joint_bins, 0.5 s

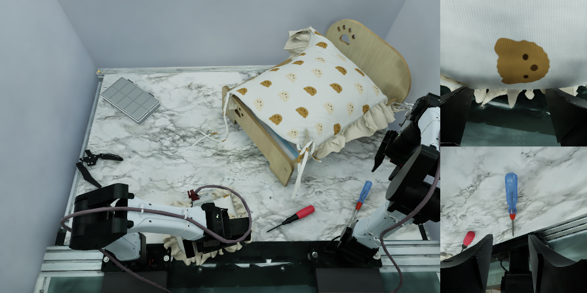R joints -30 96 77 -73 -1 3, 221 -434 129, -2 2 -100, -56 -83 -1, 47. L joints -84 87 45 -53 -16 -99, 35 92 29, 25 10 -96, 26 -97 -4, 91. Camera -164 46 957, 50 1 -87, -1 -100 -2

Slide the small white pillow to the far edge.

128 128 128 128 128 128 132 182 124 123 147 123 185 255
